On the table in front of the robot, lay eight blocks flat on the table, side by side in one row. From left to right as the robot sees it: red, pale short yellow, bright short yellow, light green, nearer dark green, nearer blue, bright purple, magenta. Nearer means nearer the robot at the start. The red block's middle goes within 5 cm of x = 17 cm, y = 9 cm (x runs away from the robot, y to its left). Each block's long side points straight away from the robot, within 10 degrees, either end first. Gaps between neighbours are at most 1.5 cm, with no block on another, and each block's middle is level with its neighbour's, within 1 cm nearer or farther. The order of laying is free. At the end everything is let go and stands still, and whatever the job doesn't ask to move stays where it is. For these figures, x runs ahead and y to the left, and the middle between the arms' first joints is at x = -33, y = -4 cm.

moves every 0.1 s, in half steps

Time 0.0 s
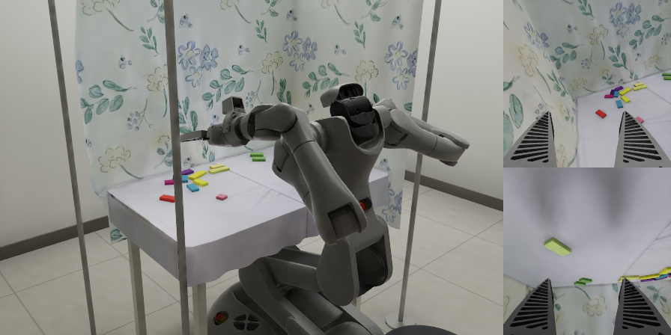C520 R556669739447562558423494436119e670652682 L460619625443537573582526550119e560628517

R494500498500500500460
R487502494498498499460
R455502483497494497460e501440558
R428504473495492496476e486410598
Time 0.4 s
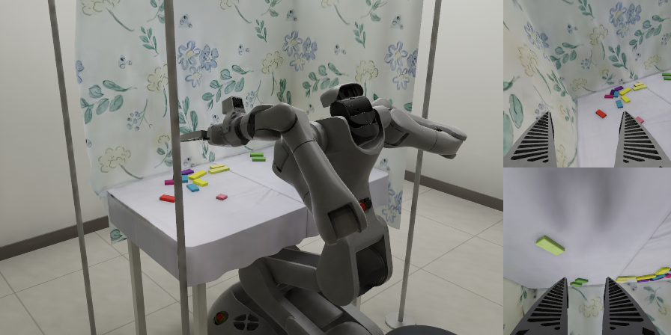C520 R550669737447563556424494435059e669646689 L460619625443537573582526550119e560628517

R409512462495490493485
R399514459495488490500
R415504467498490493500
R439500480501492496500
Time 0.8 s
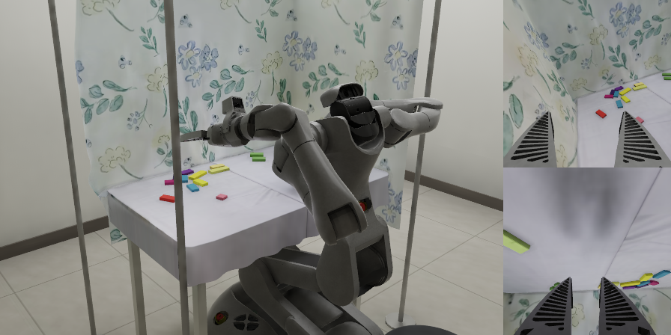C520 R534671730446567551428494431049e659629709 L460619625443537573582526550119e560628517

R459502484498494496500
R455474501
R452464504507498501500e439500566
R448460503507500501500e436488569
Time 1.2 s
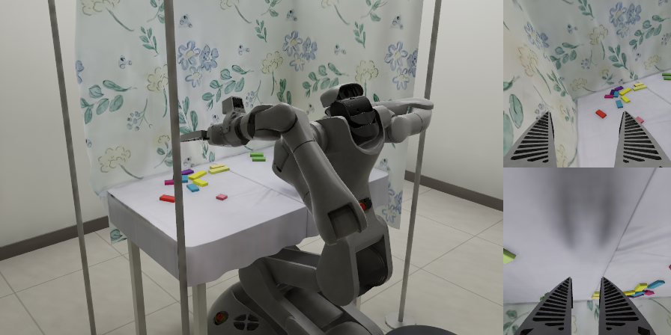C520 R530678726447572545430494428049e652630717 L460619625443537573582526550119e560628517

R446458505506496505500e438474568
R454456505506496505500e448470556
R461454506509500502500e460464545
R462454507508496506500e465458538
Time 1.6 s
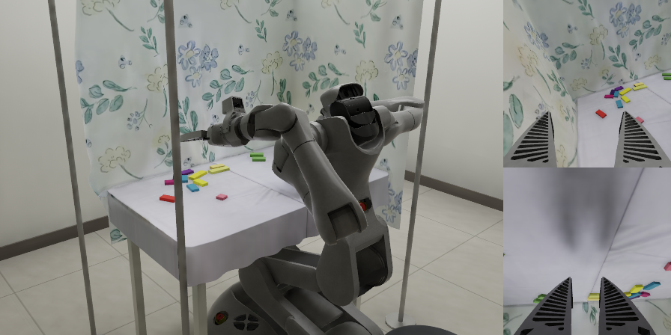C520 R526678724447573543432493427049e647630722 L460619625443537573582526550119e560628517

R470454514508498506500e477462528
R477454518508500506500e486472517
R482456519509502508500
R494480508505500504500
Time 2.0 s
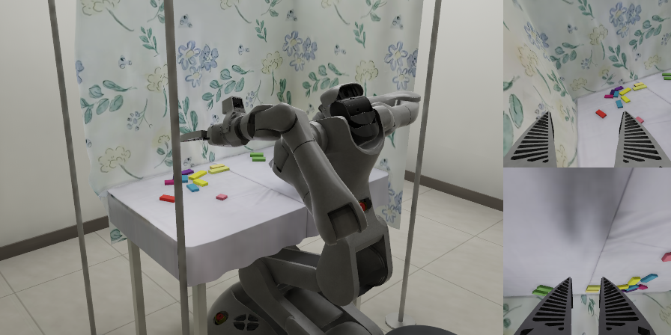C520 R523673726445570545432494427049e644626725 L460619625443537573582526550119e560628517

R497494500
hold
hold
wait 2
R499500504500502500529
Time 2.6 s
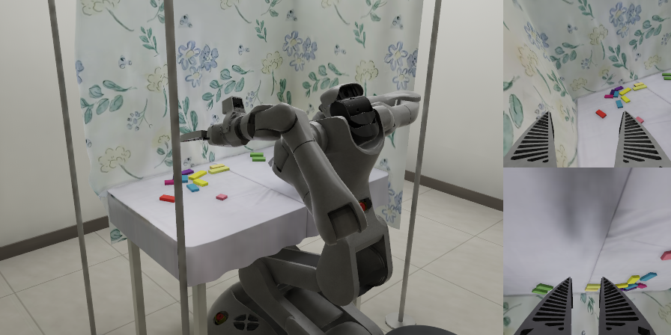C520 R522672726444570545432494427056e644626725 L460619625443537573582526550119e560628517

R499502510498504499529
R496500523500508497515
R493500533498510496500
R486488541500512497500
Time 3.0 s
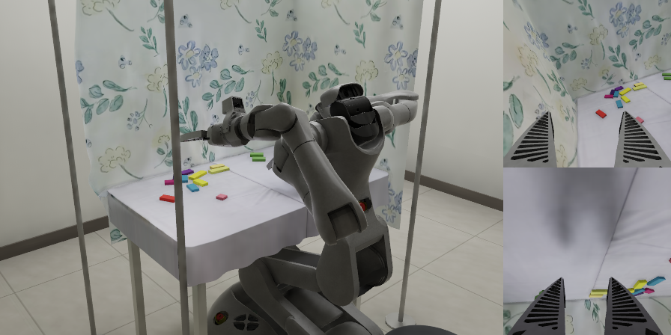C520 R523676729449574544430493429077e643625726 L460619625443537573582526550119e560628517

R483480545501514498500
R479472553504516498500
R474462562506516500500e457408529
R466466602501528496500e432400540
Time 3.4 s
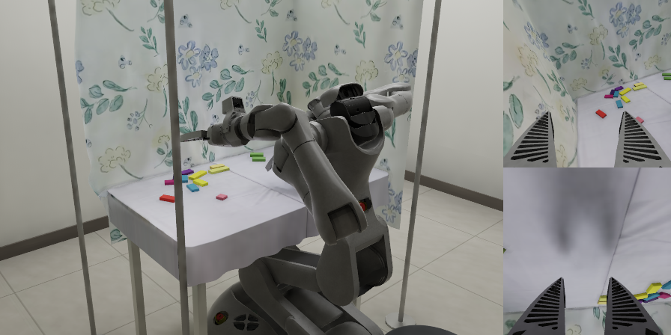C520 R523680736457579544423494437077e637617730 L460619625443537573582526550119e560628517

R460468644496540492500e409402546
R452464659495542490500
R459496641486542488500
R463508637484542491500
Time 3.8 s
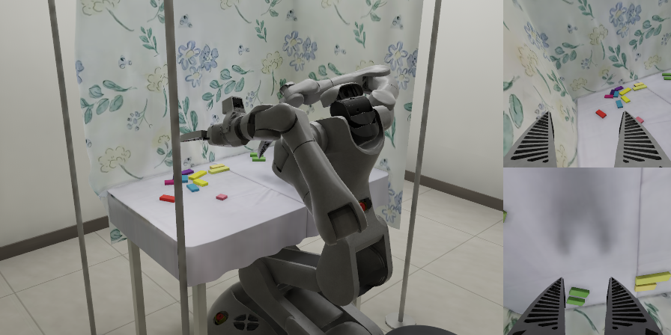C520 R516677766479585548407497464077e618603737 L460619625443537573582526550119e560628517

R466516631482540490500
R470520616481536492500
R472522602484532494500
R477524580487524497500e416496497
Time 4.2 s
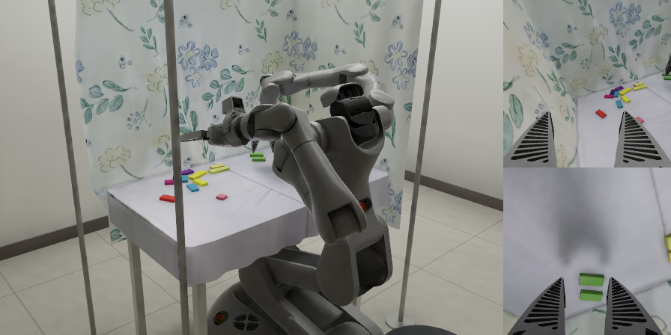C520 R512681789495591540401499489077e599602739 L460619625443537573582526550119e560628517

R480522561488520498500e423496492
R483510548493514499500
R486514535494510498500
R492520519496506499500
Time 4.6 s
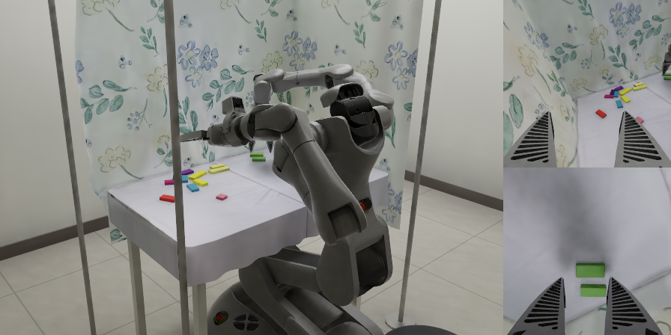C520 R509684799500593536400500499077e588603738 L460619625443537573582526550119e560628517

R492516509497504500500e475490492
R495512503e484478494
R489492507
R490492502
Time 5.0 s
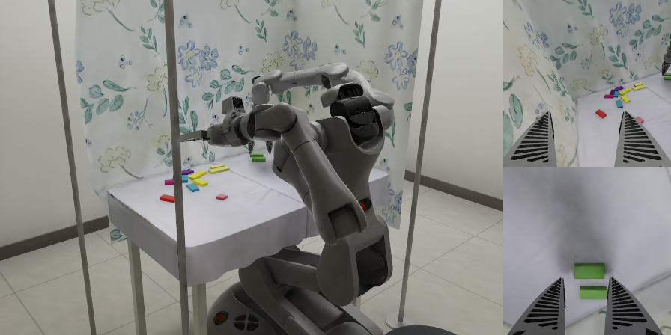C520 R509686800500594535400500500077e586601737 L460619625443537573582526550119e560628517

hold
hold
hold
R496508499
R496514499
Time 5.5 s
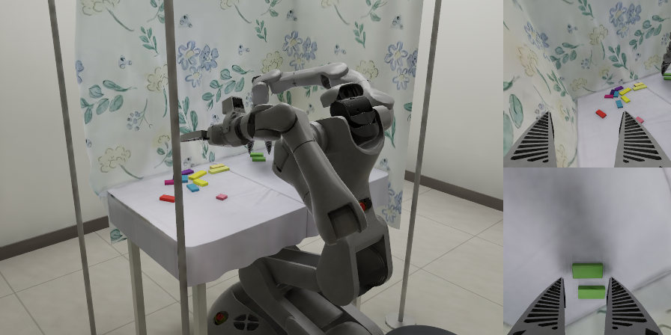C520 R508686799500594535400499500077e585601737 L460619625443537573582526550119e560628517

R498522499
R497526500e490494497
R499522502e490488497
R493504502
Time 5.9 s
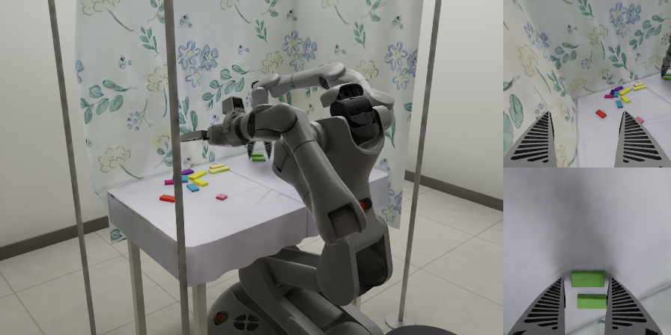C520 R508691799500594534400500500077e584601736 L460619625443537573582526550119e560628517

R496502502
R499504502
R500504503500502500464
R502504501500502500464e494490498
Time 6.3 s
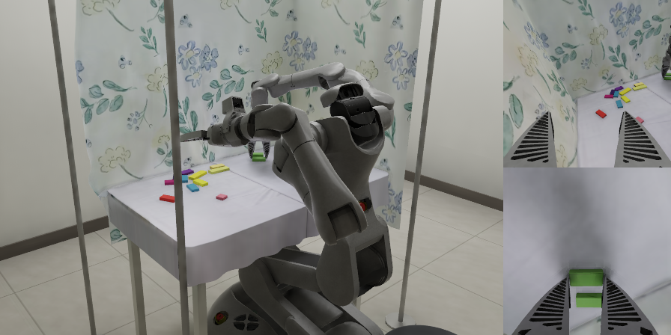C520 R507691799500594535400500500057e584600736 L460619625443537573582526550119e560628517

R501504498498500499482e495490496
R500502500498500499486
R501504498500500500486
R503504497500500500486
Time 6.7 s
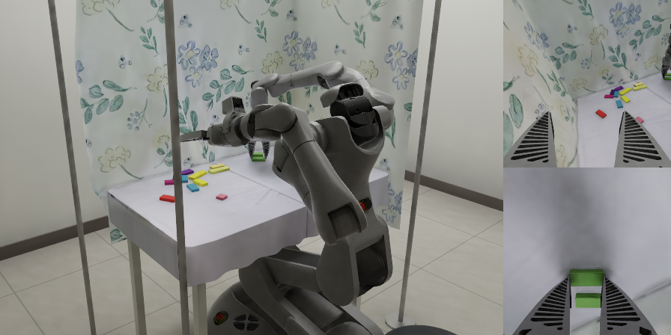C520 R507691799500594534400500500055e583599736 L460619625443537573582526550119e560628517

R503490500
R503478500
R501468498
R497464497
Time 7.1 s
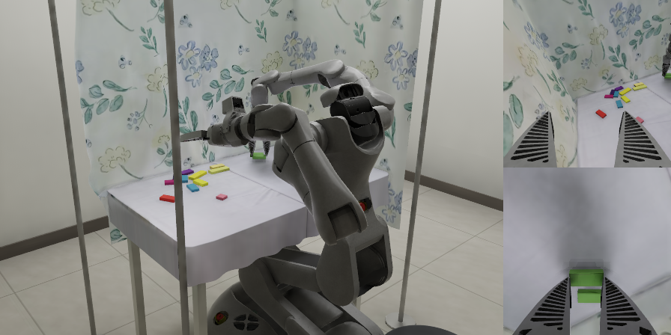C520 R508687799500594534400500500055e583597735 L460619625443537573582526550119e560628517

R491466477500510500490
R486470454500516500490e489456488
R473476417502528501490e477446481
R464474394503538503490
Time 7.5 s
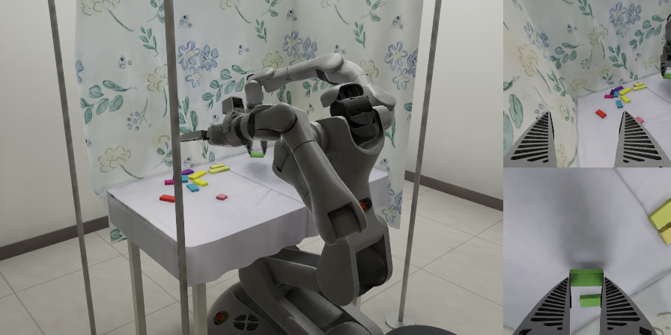C520 R505683786505594533401500516055e580590733 L460619625443537573582526550119e560628517

R463486377502542501490
R464494373503544500490
R465498371501544498490
R465500371501542498490
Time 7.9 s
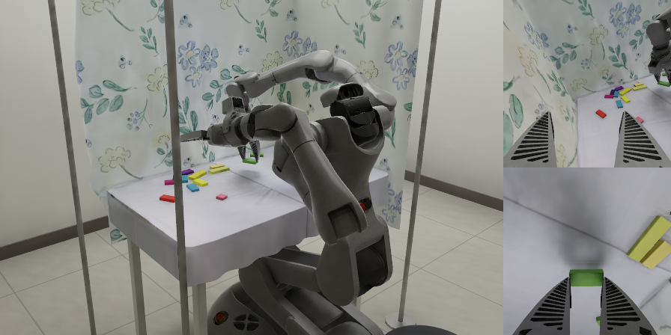C520 R498681760515594530411500546055e566586725 L460619625443537573582526550119e560628517

R467508378501540498490e415496436
R467510384501538498490e417494425
R469506406503532500490
R470504417504528501490
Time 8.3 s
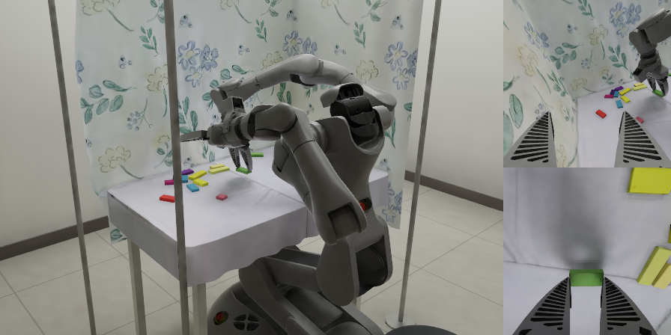C520 R492683738523594524426501568055e551586712 L460619625443537573582526550119e560628517

R481508432503524500490
R484508445503518500490
R488506461503512500490
R491506474501508498490
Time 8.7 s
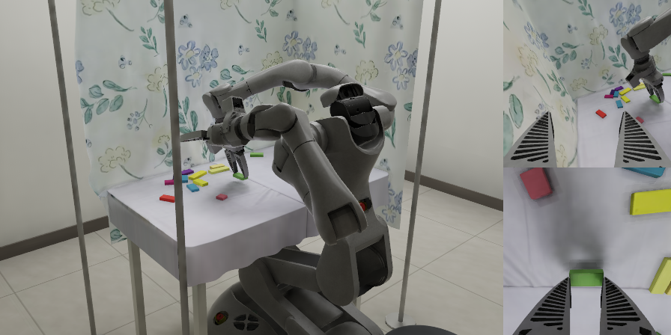C520 R490685728526594522435500576055e544588703 L460619625443537573582526550119e560628517

R496504486
R492498491e497504497
hold
hold
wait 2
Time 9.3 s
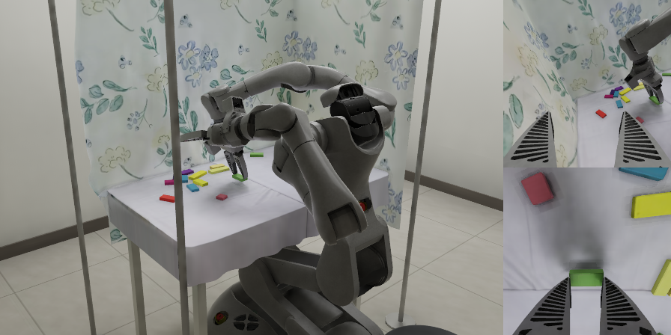C520 R489685727526594522436500577055e543588700 L460619625443537573582526550119e560628517

hold
hold
R500506500502502501490
R500512500
R503520497
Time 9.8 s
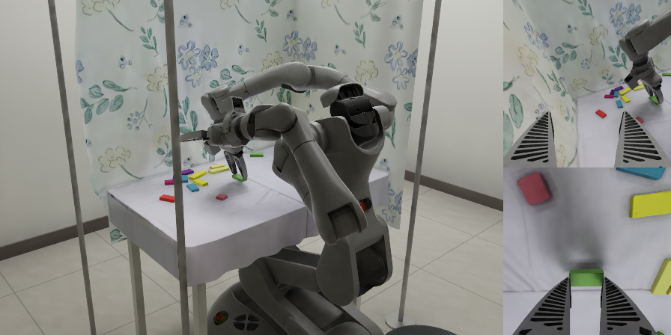C520 R489686727526594523436499577055e543588700 L460619625443537573582526550119e560628517

R502524494
R503522497
R503518497
R501512496
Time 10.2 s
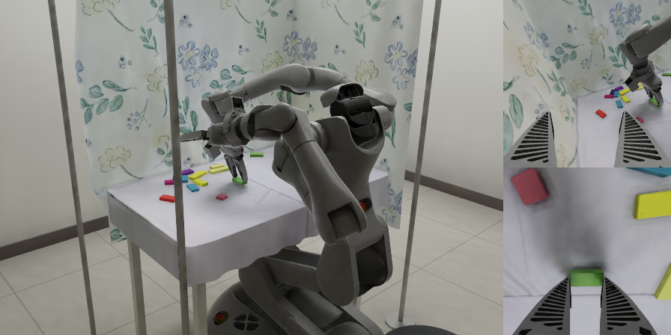C520 R489689727526594523436499577055e542590701 L460619625443537573582526550119e560628517

R501510496
R500506497497502500514
R500504497497502500514
R501504498498500499512
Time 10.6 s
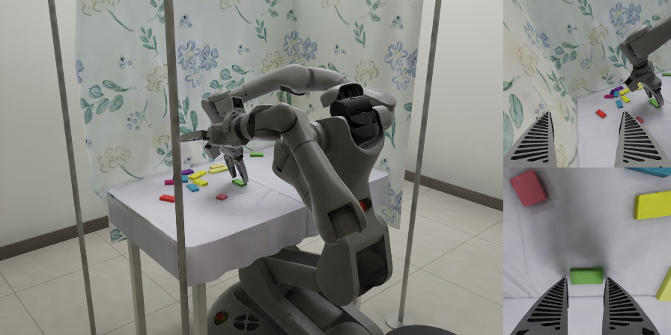C520 R489690726526594522437499578066e542590701 L460619625443537573582526550119e560628517

R501504498
R503504500
R502504501
R502504501
R502492501
